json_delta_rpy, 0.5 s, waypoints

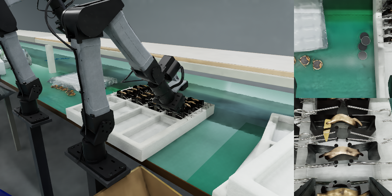R 363 -255 64, 66 0 -75, 0 -100 0, 56. L 273 270 323, 49 -2 -87, 0 -100 2, 98. Camera -288 -689 400, 70 63 -35, 67 -74 0

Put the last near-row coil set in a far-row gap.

{"right": {"position": {"x": 2.8, "y": -0.1, "z": 0.0}, "rotation": {"roll": 0.1, "pitch": 0.1, "yaw": 0.1}, "grip": 0.96}, "left": {"position": {"x": 0.1, "y": 0.0, "z": 0.2}, "rotation": {"roll": 0.0, "pitch": -0.1, "yaw": 0.0}}}
